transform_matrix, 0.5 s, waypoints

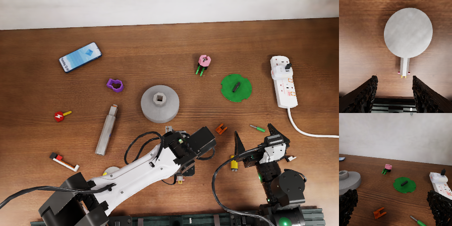R 243 -214 173, 98 17 -10, 17 -98 2, 94. L 169 13 82, 5 4 -100, -3 -100 -4, 51. Camera 33 24 906, 35 0 -94, -4 -100 -1
right matrix: 0.092 0.174 0.980 0.243 0.039 -0.984 0.171 -0.214 0.995 0.023 -0.097 0.173; gripper: 0.094
left matrix: 0.998 -0.030 0.046 0.169 -0.032 -0.999 0.038 0.013 0.045 -0.039 -0.998 0.082; gripper: 0.051

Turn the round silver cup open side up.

left matrix: 1.000 -0.022 0.000 0.166 -0.022 -1.000 0.009 -0.003 0.000 -0.009 -1.000 0.071; gripper: 0.050
